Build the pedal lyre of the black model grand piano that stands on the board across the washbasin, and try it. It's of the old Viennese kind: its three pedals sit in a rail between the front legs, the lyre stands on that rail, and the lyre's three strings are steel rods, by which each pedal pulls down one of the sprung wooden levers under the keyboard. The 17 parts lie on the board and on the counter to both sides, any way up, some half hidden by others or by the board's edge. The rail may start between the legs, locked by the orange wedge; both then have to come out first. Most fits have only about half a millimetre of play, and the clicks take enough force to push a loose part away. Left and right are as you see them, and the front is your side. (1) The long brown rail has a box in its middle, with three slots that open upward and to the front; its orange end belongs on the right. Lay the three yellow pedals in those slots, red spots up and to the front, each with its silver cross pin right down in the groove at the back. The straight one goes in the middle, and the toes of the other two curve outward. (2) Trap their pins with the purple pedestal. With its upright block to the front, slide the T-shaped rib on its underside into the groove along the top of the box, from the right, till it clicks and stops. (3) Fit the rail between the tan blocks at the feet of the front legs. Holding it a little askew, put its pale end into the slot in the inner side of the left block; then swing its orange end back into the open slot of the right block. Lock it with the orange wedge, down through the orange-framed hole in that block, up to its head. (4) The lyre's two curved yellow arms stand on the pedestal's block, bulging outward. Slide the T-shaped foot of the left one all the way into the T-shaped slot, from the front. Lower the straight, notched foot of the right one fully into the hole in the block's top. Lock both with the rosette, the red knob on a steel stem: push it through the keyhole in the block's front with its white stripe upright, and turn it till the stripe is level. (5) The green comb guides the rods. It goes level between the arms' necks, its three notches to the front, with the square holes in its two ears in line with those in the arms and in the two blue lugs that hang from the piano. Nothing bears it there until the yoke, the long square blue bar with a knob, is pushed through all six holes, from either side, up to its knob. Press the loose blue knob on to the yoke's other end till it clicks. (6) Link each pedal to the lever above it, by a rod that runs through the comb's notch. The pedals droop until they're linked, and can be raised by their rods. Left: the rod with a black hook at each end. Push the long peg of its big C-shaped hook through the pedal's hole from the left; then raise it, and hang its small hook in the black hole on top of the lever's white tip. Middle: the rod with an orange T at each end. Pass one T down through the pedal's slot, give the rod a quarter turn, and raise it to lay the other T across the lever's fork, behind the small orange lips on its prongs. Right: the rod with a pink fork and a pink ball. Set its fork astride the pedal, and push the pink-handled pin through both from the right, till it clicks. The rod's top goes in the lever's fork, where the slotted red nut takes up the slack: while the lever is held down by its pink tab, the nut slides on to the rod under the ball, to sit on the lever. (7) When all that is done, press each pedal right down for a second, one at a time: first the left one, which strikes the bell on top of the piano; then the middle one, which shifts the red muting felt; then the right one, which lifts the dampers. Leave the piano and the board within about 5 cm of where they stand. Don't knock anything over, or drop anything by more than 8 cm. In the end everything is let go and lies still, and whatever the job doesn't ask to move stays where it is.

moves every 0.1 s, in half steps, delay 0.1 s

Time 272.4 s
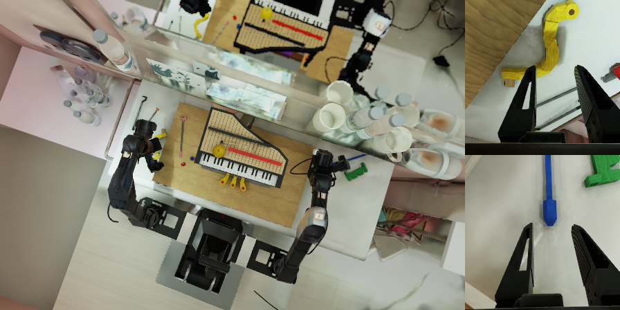C588 R607814253562576520531500405034 L412810272493600502408494462033

L499510506495502495500
L499512506495500495500
L498512504
L500510504496502496500
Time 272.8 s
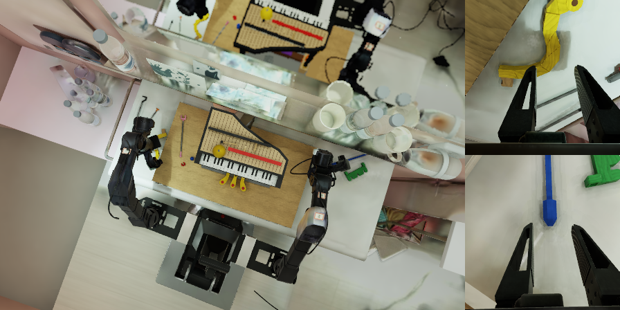C588 R607814253562576520531500405034 L410812274495600501408496461033

L498510504495502495500
L498510502496500496500
L502506498
L506502497
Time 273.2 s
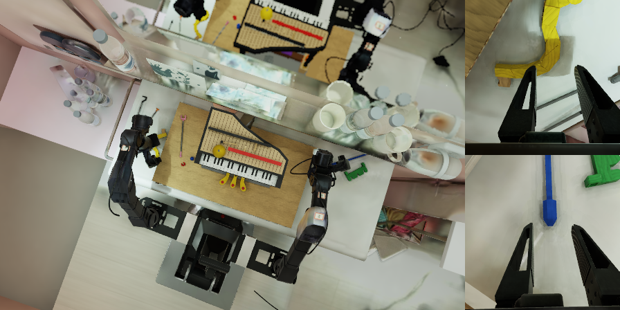C588 R607814253562576520531500405034 L409813275496600500408496462033

L505500495
L505500493
L505500493
L505500493
L505500493
L505500493
L505514491498502496500
L505524489499500494500
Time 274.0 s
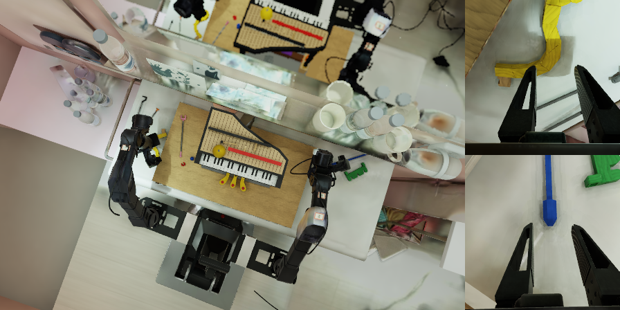C588 R607814253562576520531500405034 L410814276497600500408497462033

L501532490
L499530492498498498500
L501524494
L501518494
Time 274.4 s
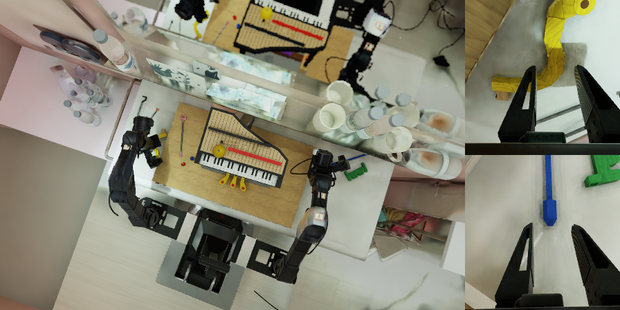C588 R607814253562576520531500405034 L410820275499600500408499461033

L501516494
L502516496
L502516496
L502512498
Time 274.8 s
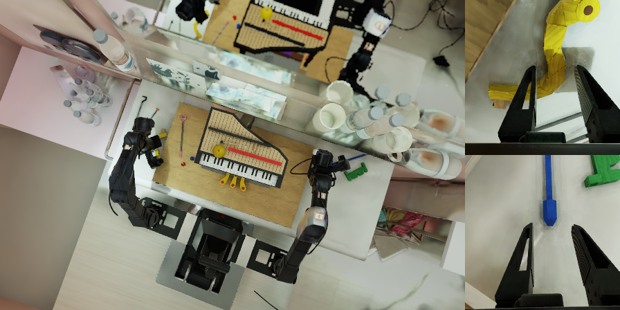C588 R607814253562576520531500405034 L410823275499600500408499461033

L502512496
L502512498
L502510496498500498474
L502506498498500498474
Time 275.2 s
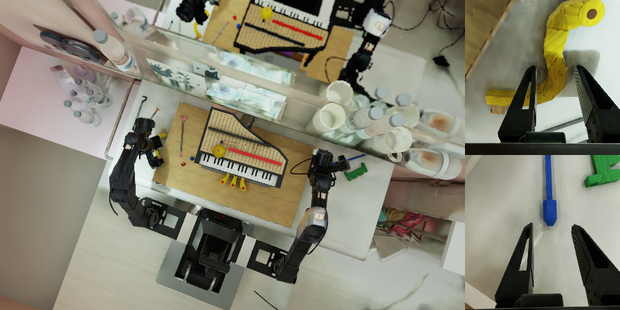C588 R607814253562576520531500405034 L410824275499600500408499461027

L500502496498500498487
L500502498498500498492
L502502498498500500492
L502502496498500500492
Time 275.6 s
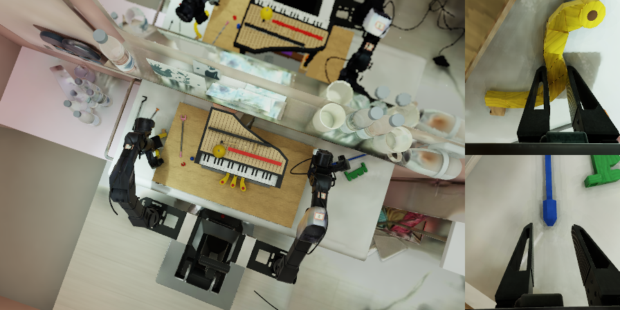C588 R607814253562576520531500405034 L410825275500600499408500461015

L502502496
L502502496
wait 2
R508516501500498502500
R515530504498496502500
R520536502
R521532504
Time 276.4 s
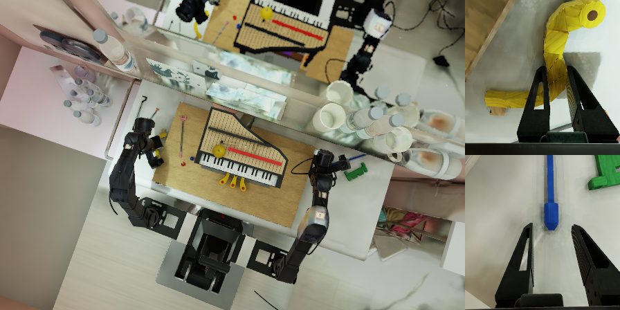C588 R609817254561576521532500405034 L410825275500600499408500461015

R516530502498498500500
R510522501
R508518501
R508516503
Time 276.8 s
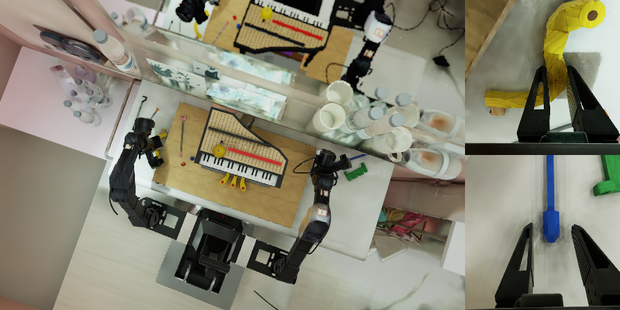C588 R612821254561576521533500406034 L410825275500600499408500461015

R510518503
R510516501
R508514501
R508514501
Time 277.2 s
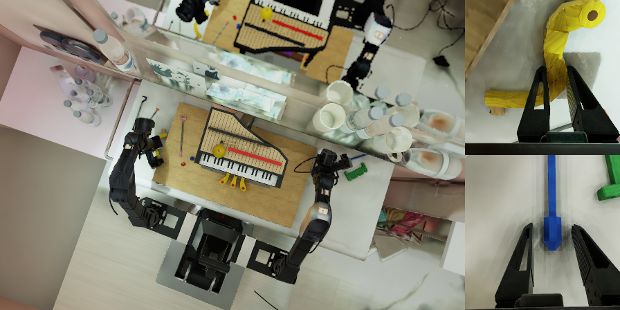C588 R613823255561576521533500406034 L410825275500600499408500461015

R506512501500500500473
R504508500500500500473
R500504500500500500486
R500504498500500502492
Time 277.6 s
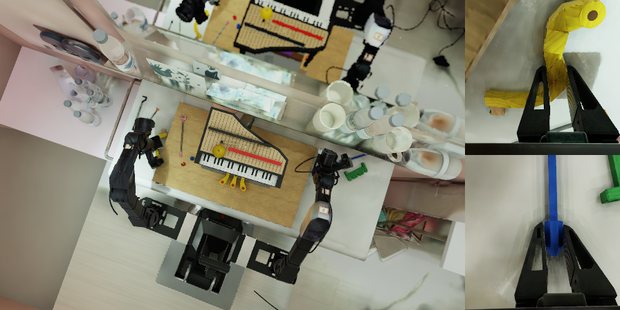C588 R614824255562576522533500406016 L410825275500600499408500461015

R500504498498500502492
R500504498498500500492
R500506498
R500506498
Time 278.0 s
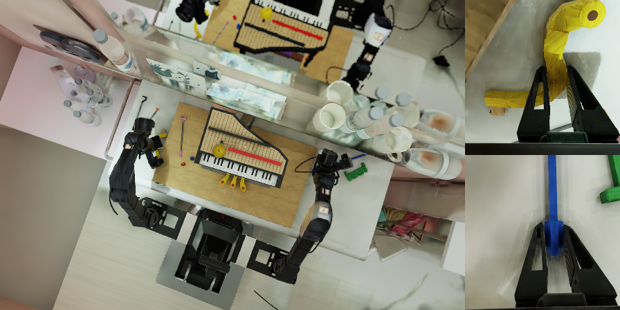C588 R614824255561576522533500406016 L410825275500600499408500461015

R500504498
R500504500
R500504500
R500506498
R500506498
R500506498
R500506498
R500504498
R500504500
hold
R500506498
R500506498
R500504500
hold
R500506498
R500506498
R500504498
R500504500
hold
R500504498
R500506498
R500504500
hold
R500490500 L504488498
R500478498 L505474493498502498490
R499456494500496504490 L504454500504498502490
R497438492505492507490 L503440512515496506490
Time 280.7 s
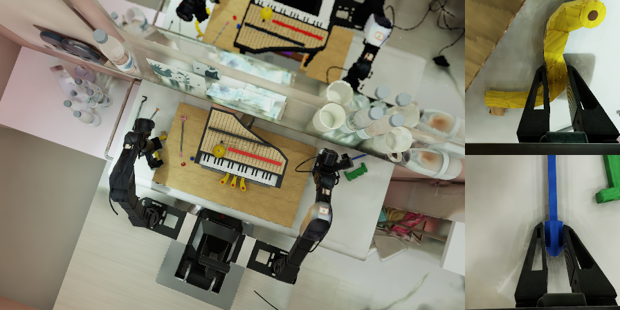C588 R614822254560578521534498406016 L410822271499600494408497461016

R495436476506484513490 L503438512524492513490
R494434464508476517490 L505440507530488519490
R490434449508472519490 L506442501535486520490
R488430447512472517490 L508444501536486518490
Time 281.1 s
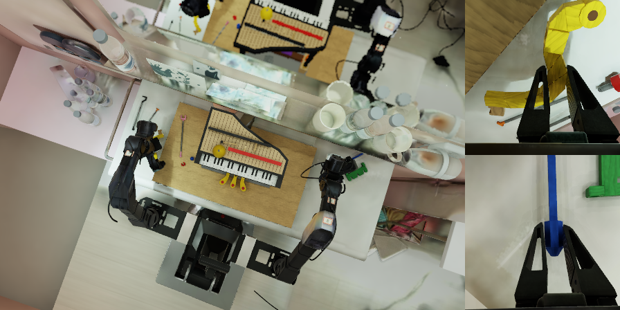C588 R611815249543585530550505414016 L409813271485599507413490452016

R479430444514472514490 L506444499538486516490
R475432442516472514490 L506442499538486514490
R471434441518470512490 L506442499539486509490
R469436441519472510490 L506442499539486506490
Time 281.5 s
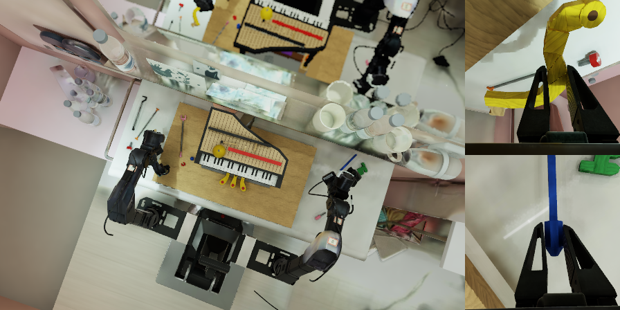C588 R606807240526587542565516426016 L409805269472593522420490441016

R481452460515484504490 L504460502527492503490
R479456460516484502490 L510462497526492499490
R464458454519474504490 L513458492532484496490
R475466457512484503490 L513462494526490497490
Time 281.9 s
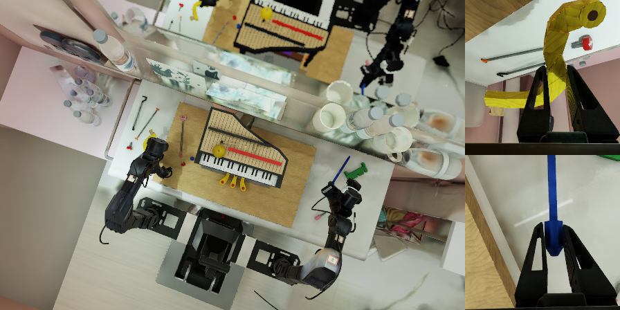C588 R600801232512584553575527440016 L410798267465587534426497433016

R475458461518484500490 L526468483521490491490
R461460456522474501490 L539472469522482485490
R469470459514484502490 L533478474517488488490
R476472469512482497490 L533474472518488484490
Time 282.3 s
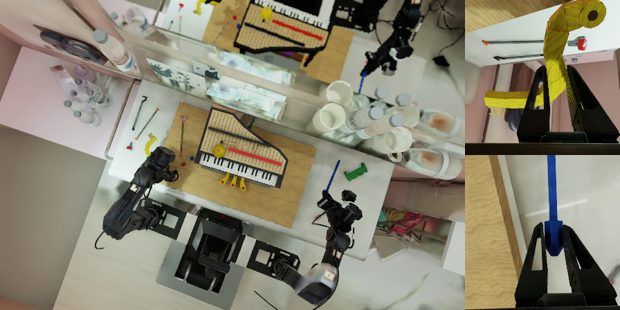C588 R593797224500579561582535455016 L414795262465585540434508425016

R471478473511470495490 L540470463522480479490
R476490487505468493490 L543466455524480477490
R486496504501466490490 L541468453524480477490
R490502515499464488490 L542470461523484475490
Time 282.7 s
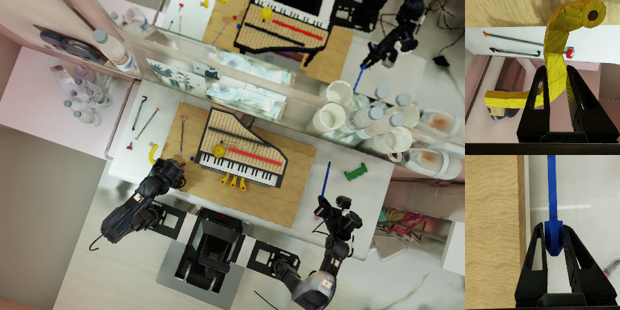C588 R588794220489576564592532478016 L421791252467583545452526416016

R492508517497464490490 L544472467523488473490
R492512515497470492490 L559478485519494476490
R493510513499474494490 L575484501516504480490
R491508511499474494490 L578488511514506480490
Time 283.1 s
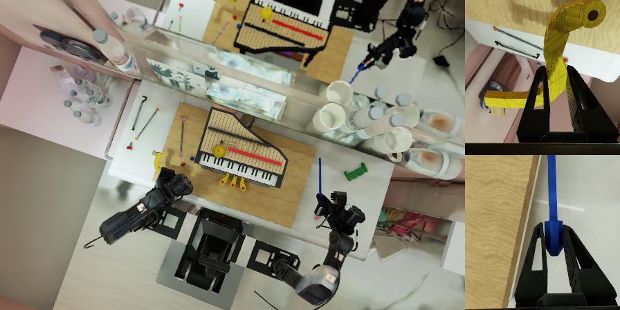C588 R587795223482578560597525497016 L429789247474582551461540417016

R493506511500476496490 L582490509512506480490
R491506511502476496490 L583488506514506478490
R493508511502476496490 L587490506512508479490
R495504507500486498490 L557490503508506485490
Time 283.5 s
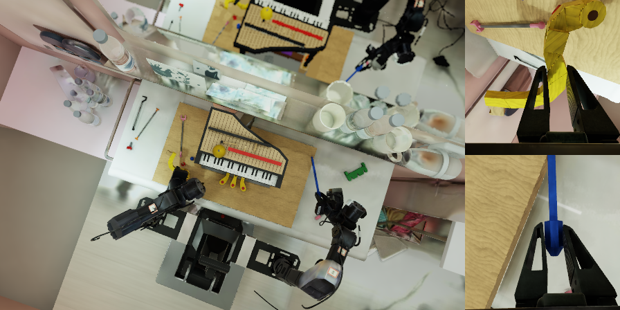C588 R586796224475579556597520515016 L444789248483581557462548421016

R495504507500486498490 L556490499508504483490
R491504507504478496490 L570488494510504479490
R491504511504476496490 L586488492509506477490
R493504507500484498490 L560490495506506483490
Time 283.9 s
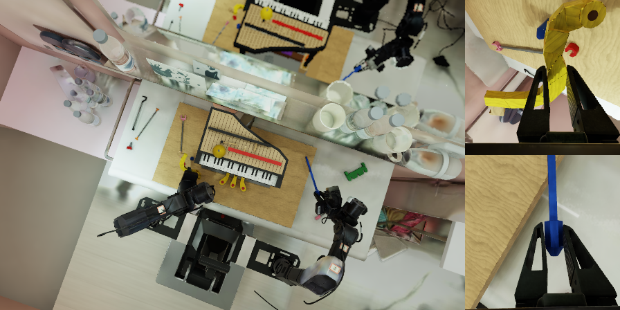C588 R585797225470579554594517528016 L455789247492579560463554424016

R493504509502484498490 L557490491506504483490
R491506507504478498490 L569488486508504479490
R491506509504476498490 L584488480507508477490
R495504507502486500490 L557490487504506483490
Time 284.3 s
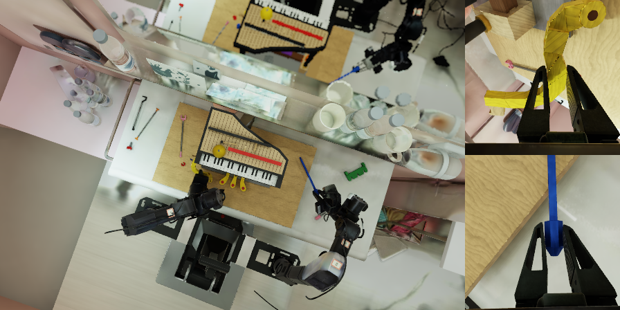C588 R584797226464579551590514541016 L467789245500578563465559427016

R495504507504486500490 L554488484504504483490
R491504507506478497490 L566488476506504479490
R491504509506476497490 L581490468505508475490
R493504507502486500490 L554490482502504484490
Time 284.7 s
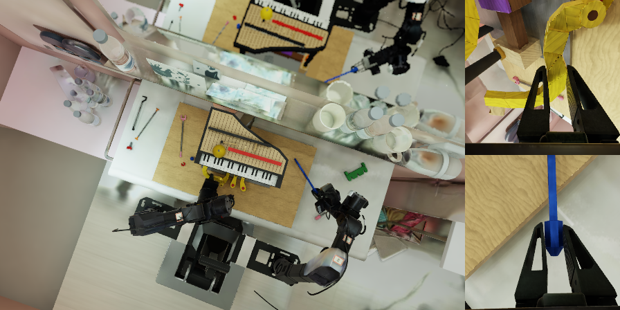C588 R583798227459577548583510555016 L479790240510576564468563430016

R493506507504486500490 L550488478502504482490
R491504507508478497490 L561486469503504477490
R491504507508476497490 L574490459503506477490
R493504507504486500490 L553490474502504484490
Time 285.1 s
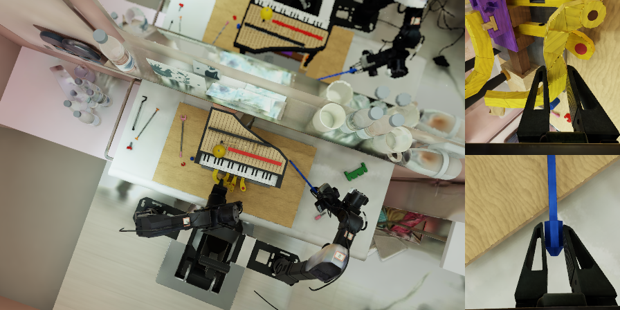C588 R582799228454576545575506566016 L489791235518574564471566431016

R493506507504484500490 L551488472500504480490
R491504507508476499490 L560486465499502476490
R491506507508478501490 L562484461501504474490
R493520507504484502490 L558482479502498470490
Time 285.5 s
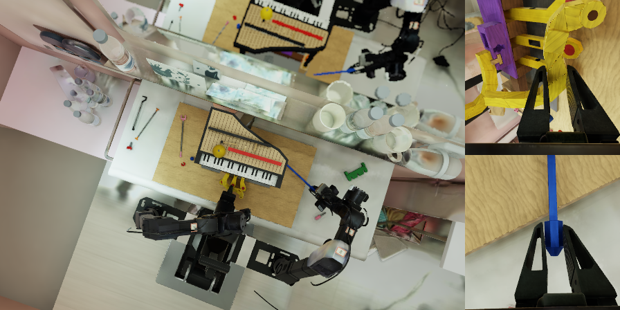C588 R581799229449575543566502575016 L497792229525573564476568431016

R495532505504488500490 L552474496500488464490
R494530503502492500490 L546470513499482460490
R494524501 L543468521501482460490
R496512500 L539464524501482460490
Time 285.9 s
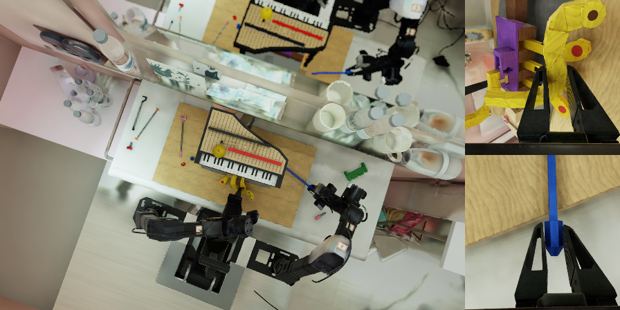C588 R580804230447574541561500579016 L507790229534567566495572430016

R496504500 L535464524499480460490
L533462524499480458490
L533458524501482458490
L529456525501482456490
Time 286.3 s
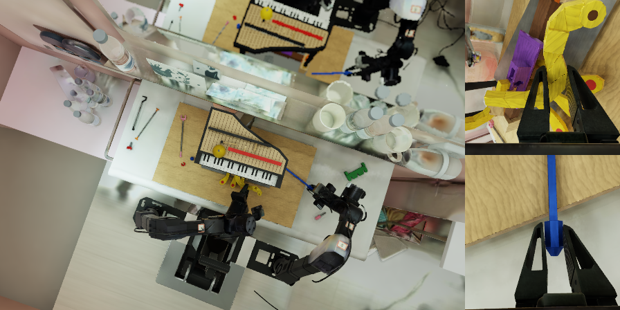C588 R580805230447574540561501579016 L513786232540558571521570431016

L527458525499482458490
L525458525497482458490
L523456525499482458490
L521452526499482458490
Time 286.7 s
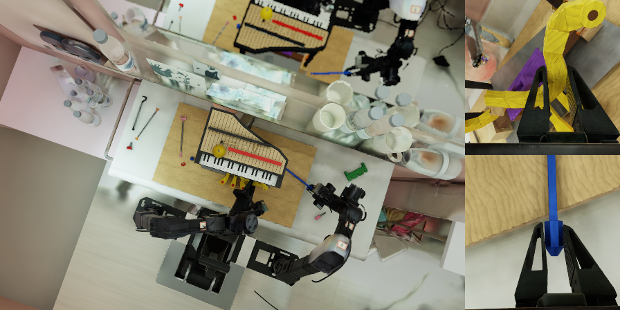C588 R580805230446574540561501579016 L518782236544548576546560435016

L517452524499484456490
L515452524499484456490
L511452525499482458490
L509450525499484458490
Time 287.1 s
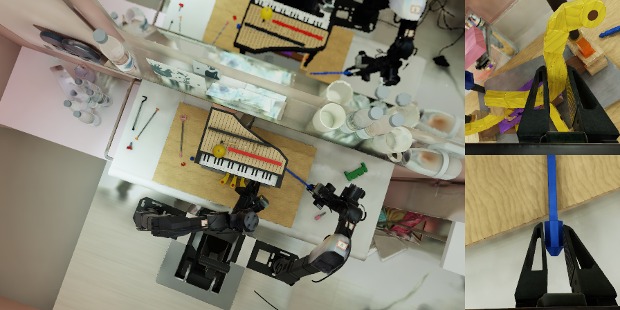C588 R580805230446574540561501580016 L522776240546537580567545441016

L509454525497484456490
L505454522499484456490
L504460518503484459490
L501468510505482459490
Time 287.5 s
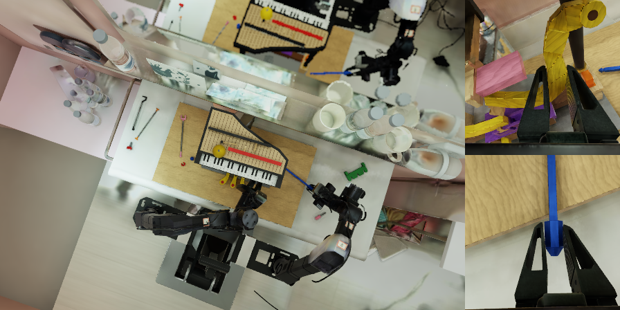C588 R580805230446574540561500580016 L524771244545526585582525449016

L500474504505482459490
L496478502503484459490
L492478499503486459490
L484478500502486462490
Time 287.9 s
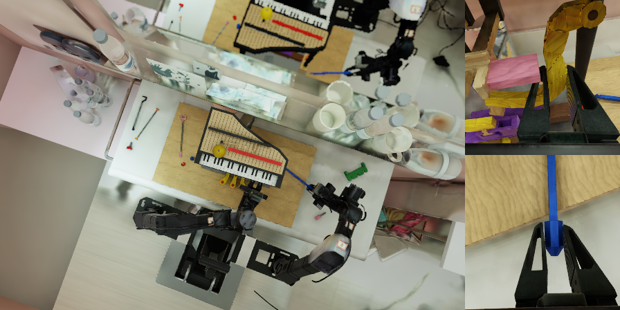C588 R580805230446574540561501580016 L524769246538511592592503462016

L482480498500486464490
L486480498501490472490
L490482497501492478490
L488484497501492478490
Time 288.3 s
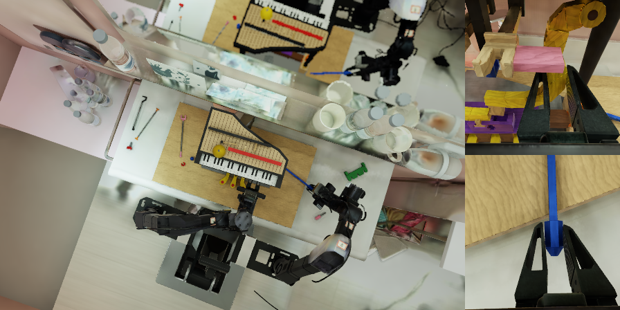C588 R580805230446574540561501580016 L522768247532506595594489469016

L492484497500496484490
L494484497501500490490
L496480498501500492490
L496480498499500492490
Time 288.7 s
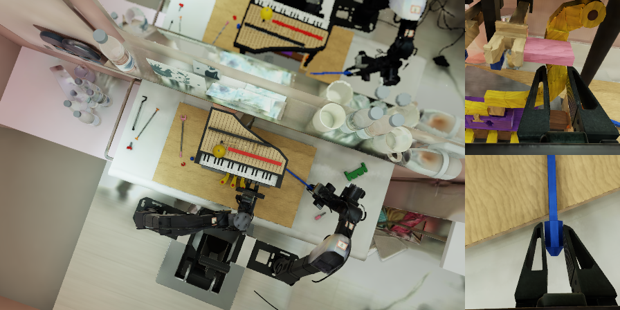C588 R580805230446574540561500580016 L521769246530504595595485471016

L496478498499500492490
L496478498501500492490
L496476498501500490490
L496478498501500490490
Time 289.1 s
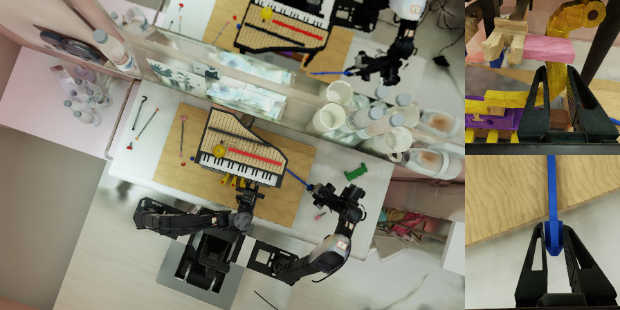C588 R580805230446574540561500580016 L521769246530505595595485471016

L496478498501500492490
L496476498501500492490
L496478498501500492490
L496478498501500492490
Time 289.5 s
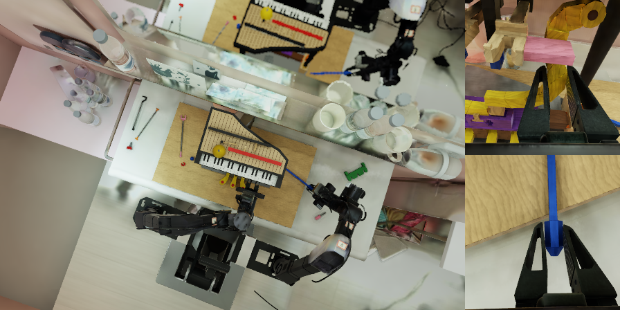C588 R580805230446574540561500580016 L521769246530505595594484471016

L496478498501500492490
L496480498501500492490
L496480498499500492490
L496480498499500494490
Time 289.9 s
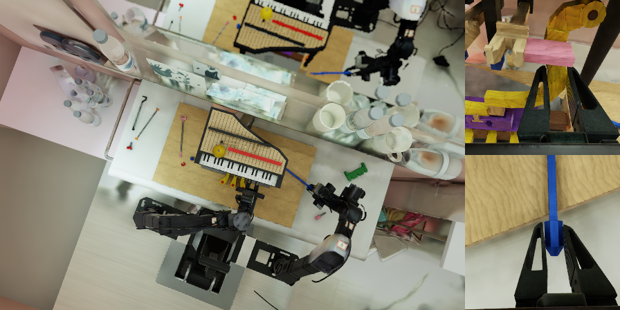C588 R580805230446574540561500580016 L521769246530504595594484471016

L496478498501500494490
L496476498501500490490
L496478498501500490490
L496478498501500492490
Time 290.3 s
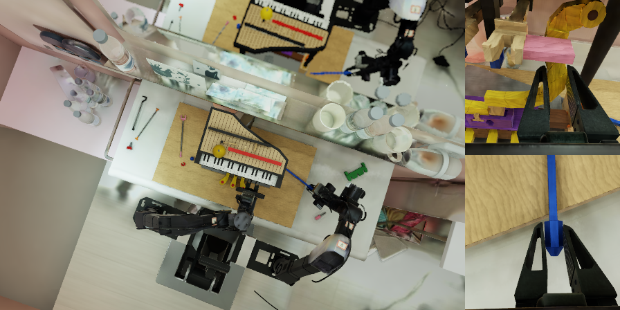C588 R580805230446574540561500580016 L521769246530505595595485471016

L496476498501500492490
L496478498501500492490
L496478498501500492490
L496478498501500492490
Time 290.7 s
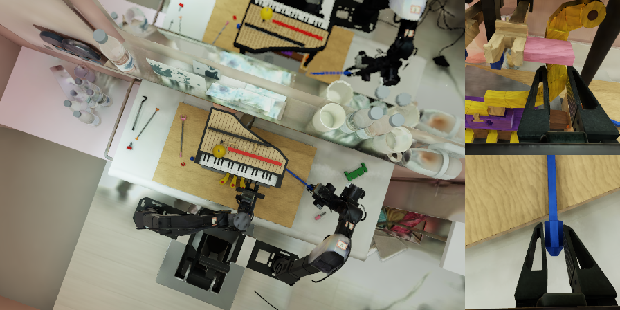C588 R580805230446574540561500580016 L521769246530504595595484471016

L496478498499500492490
L496480498499500492490
L496478498501500492490
L496476498501500492490
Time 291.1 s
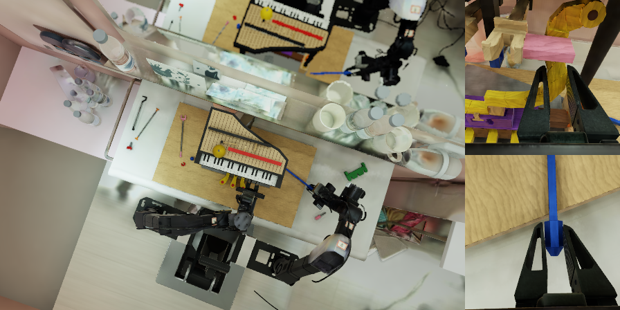C588 R580805230446574540561500580016 L521769246530505595595485471015

L496478498501500492490
L496478498501500492490
L496478498501500492490
R500504500 L496478498501500492490
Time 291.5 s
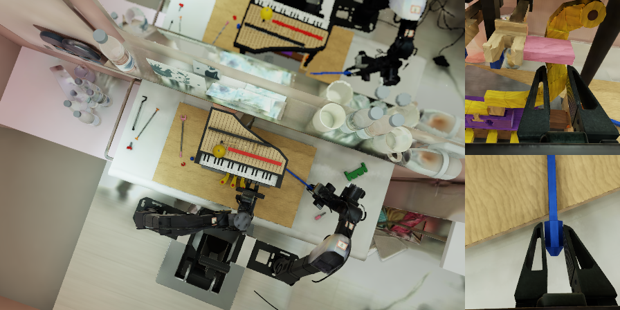C588 R580805230446574540561500580016 L521769246530505595595485471016

R500508500500502500490 L496478498501500492490
R504512500 L496478498501500492490
R506512497500504500490 L496478498501500492490
R506506497 L496480498501500492490
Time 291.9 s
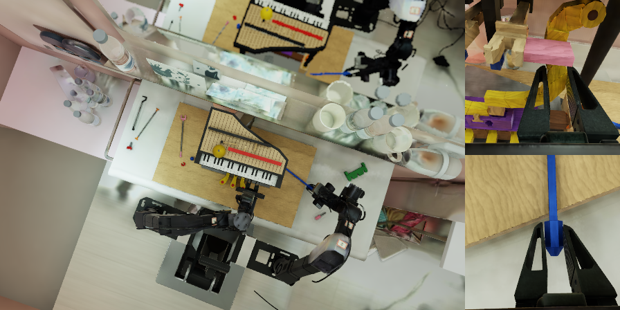C588 R580807231446573541561500579016 L521769246530504595594484471016

R504504498 L496480498499500492490
R504502498 L496480498499500492490
R504502498 L496478498501500492490
R504502498 L496476498501500492490
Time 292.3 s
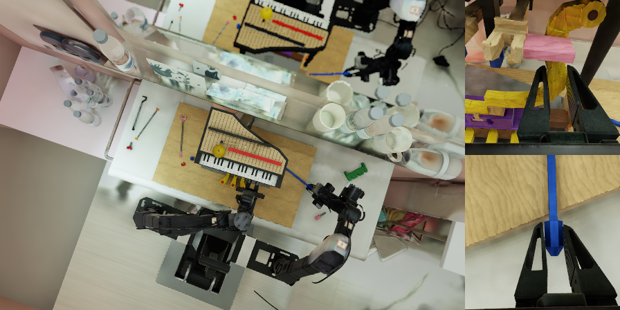C588 R580807231446573542561500579016 L521769246530505595595485471015

R504502498 L496478498501500492490
R504502498 L496478498501500492490
R504502498 L496478498501500492490
R504502498 L496478498501500492490
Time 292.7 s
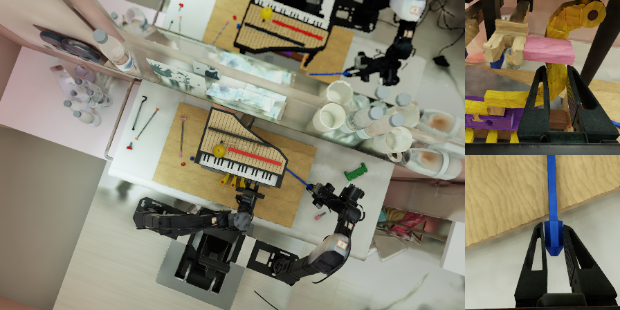C588 R580807231446573542561500579016 L521769246530505595594484471015

R504502498 L496478498501500492490
R504502498 L496478498501500492490
R504502498 L496480498499500492490
R502502498 L496480498499500492490
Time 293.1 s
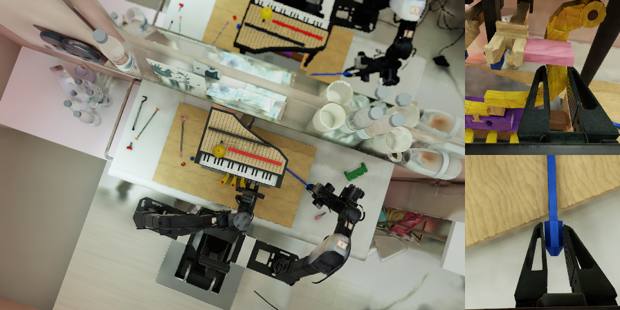C588 R580807230447573542562500579016 L521769246530505595594484471015

L496478498501500492490
L496476498501500492490
L496478498501500492490
L496478498501500492490
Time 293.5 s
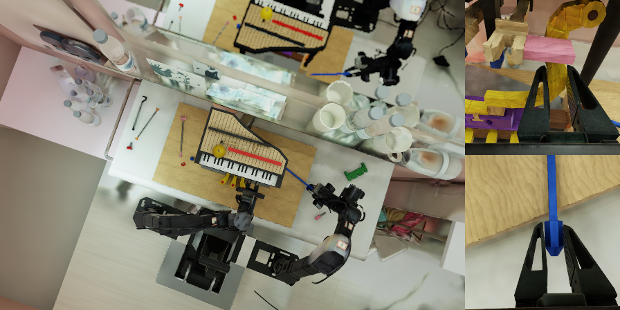C588 R580807230447573542562500579016 L521769246530505595595484471015

L496478498501500492490
L496478498501500492490
L496478498501500492490
L496478498501500492490
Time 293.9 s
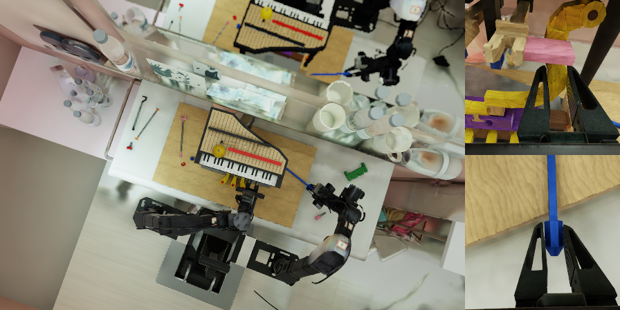C588 R580807230447573542562500579016 L521769246530504595594484471015

L496478498501500492490
L496480498499500492490
L496480498499500492490
L496478498501500494490
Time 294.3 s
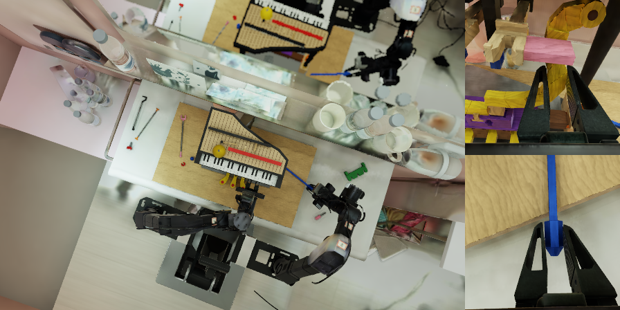C588 R580807230447573542562500579016 L521769246530505595595485471015

L496476498501500492490
L496478498501500492490
R500500500500500500514 L496478498501500492490
R500500500500500500513 L496478498501500492490
